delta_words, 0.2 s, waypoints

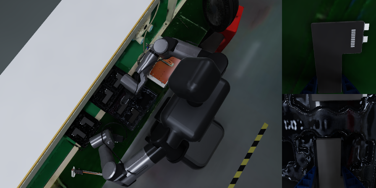R -48 1248 221, 1 100 -1, -81 1 59, 36. L -237 1329 -88, 0 100 0, -12 0 -99, 31. Camera 1341, 0 99 17, 100 0 0

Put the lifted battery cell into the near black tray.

R right 0 tipaway 0 close 1 L tipaway 0 close 11
